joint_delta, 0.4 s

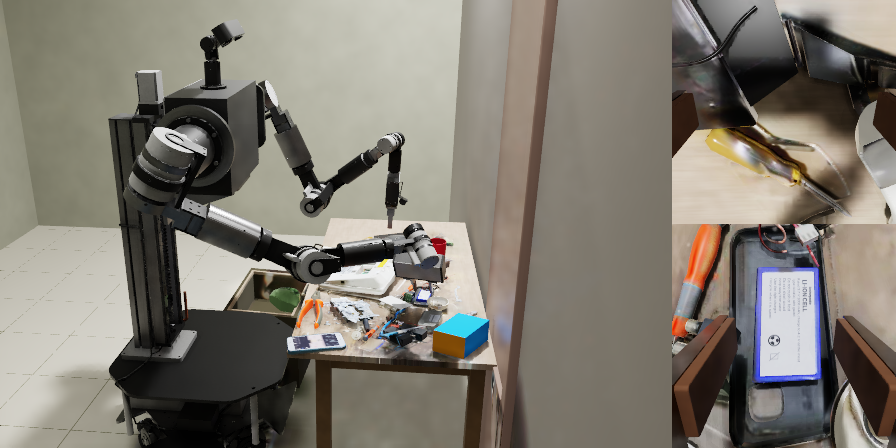R joints 150 -106 -116 -29 44 68 -56, 591 67 44, 13 56 -82, 98 -21 0, 42. L joints -114 -87 104 -107 -13 131 -20, 477 464 112, -4 -2 -100, 0 -100 2, 74. Camera 529 -1771 913, -10 93 -34, 99 11 0

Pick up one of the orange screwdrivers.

R505503501473496525519486
